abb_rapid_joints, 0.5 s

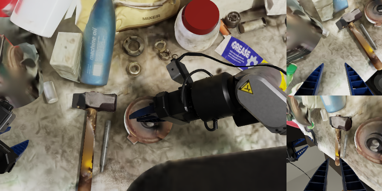R joints -18 -34 30 -102 99 -61 120, 284 19 131, 3 81 -58, -11 -58 -81, 24. L joints -39 105 -80 -129 -128 -17 -107, 275 299 145, 35 -31 -88, -67 -74 0, 49. Camera 126 28 923, 26 -3 -97, -13 -99 0
T_ROB_R: MoveAbsJ [-17.6,-34.1,29.8,-102.3,99.2,-60.8,119.8], vmax, fine, tool0;
T_ROB_R: g_MoveTo 24.1;
T_ROB_L: MoveAbsJ [-39.5,104.7,-80.0,-129.1,-127.7,-16.5,-107.5], vmax, fine, tool0;
T_ROB_L: g_MoveTo 49.2;

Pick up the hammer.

Stop;
